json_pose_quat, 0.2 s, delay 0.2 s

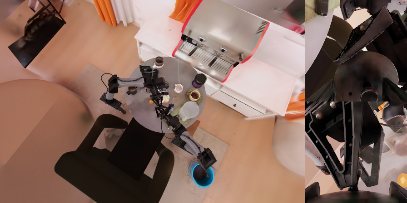R 138 -52 223, 33 93 -17, 63 -35 -69, 74. L 158 -37 223, -56 -70 -44, -10 -47 88, 50. Camera -78 -115 1263, 22 13 -97, 51 -86 0
{"right": {"position": [0.138, -0.052, 0.223], "rotation": [0.545, -0.745, -0.170, -0.345], "gripper": 0.074}, "left": {"position": [0.158, -0.037, 0.223], "rotation": [0.476, 0.827, -0.193, -0.229], "gripper": 0.050}}

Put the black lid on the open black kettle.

{"right": {"gripper": 0.070}, "left": {"position": [0.157, -0.039, 0.233], "rotation": [0.479, 0.825, -0.197, -0.227], "gripper": 0.044}}
